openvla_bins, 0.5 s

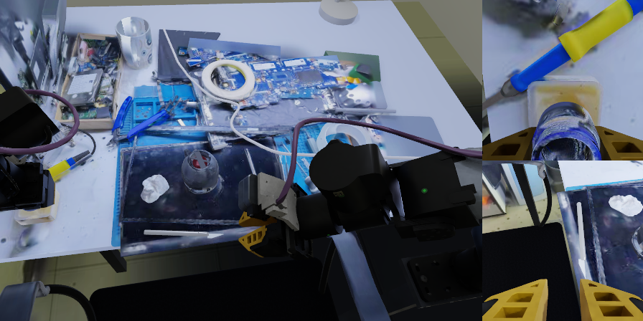R 8 102 492, -85 28 45, 1 -84 54, 18. L -344 61 550, -16 34 93, 98 -7 20, 33. Camera 572, 9 -54 -84

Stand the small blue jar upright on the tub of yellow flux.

128 128 128 128 128 128 48 128 132 133 129 129 128 80
